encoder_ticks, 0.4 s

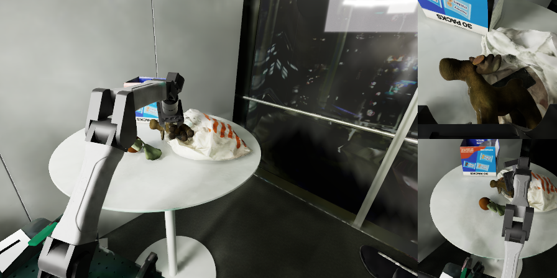R joints 8 132 130 -42 -20 -23, 574 120 100, 62 43 -66, 61 -79 6, 49. Camera -115 -342 443, 83 35 -43, 40 -91 4
2135,3546,3524,1565,1817,1783,49

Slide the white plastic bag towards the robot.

2131,3560,3615,1478,1819,1783,49
